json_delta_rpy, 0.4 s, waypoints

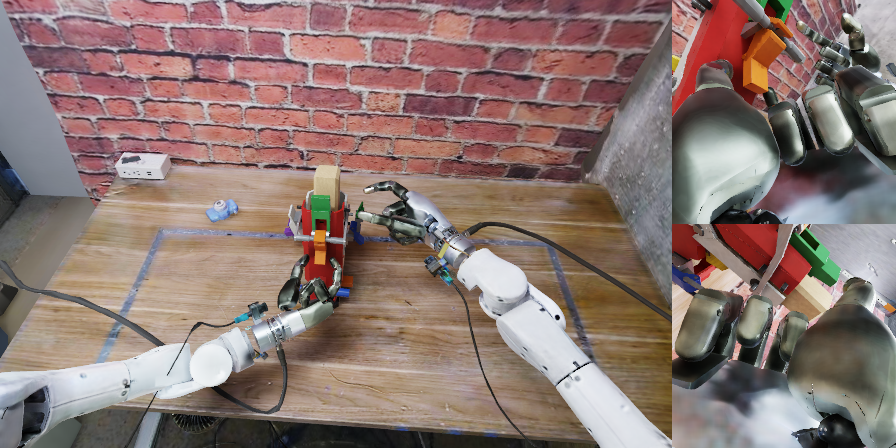R 634 -45 280, 11 99 0, -98 10 19, 70, tips -9 -121 249, -6 -204 250, 12 -136 156, 36 -137 150, 50 -146 133. L 589 48 163, 92 -6 40, -7 -100 0, 42, tips -44 145 230, -42 198 227, -16 150 130, 6 152 125, 21 163 111. Camera 35 -25 880, 68 4 -74, 7 -100 0

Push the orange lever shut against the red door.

{"right": {"position": {"x": -0.1, "y": 0.2, "z": 0.1}, "grip": 0.75, "thumb": {"thumb_x": 0.1, "thumb_y": -0.5, "thumb_z": 0.0}, "index": {"index_x": 0.1, "index_y": 0.2, "index_z": 0.0}, "middle": {"middle_x": 0.0, "middle_y": 0.0, "middle_z": 0.1}, "ring": {"ring_x": -0.1, "ring_y": -0.1, "ring_z": -0.1}}, "left": {"position": {"x": -29.9, "y": 0.4, "z": 11.1}, "rotation": {"roll": 0.5, "pitch": 9.3, "yaw": 0.0}, "grip": 0.58, "thumb": {"thumb_x": -2.1, "thumb_y": -4.8, "thumb_z": 0.8}, "index": {"index_x": -2.1, "index_y": 6.0, "index_z": 0.6}, "middle": {"middle_x": 0.1, "middle_y": -0.1, "middle_z": 0.2}, "ring": {"ring_x": 0.0, "ring_y": 0.1, "ring_z": -0.1}}}
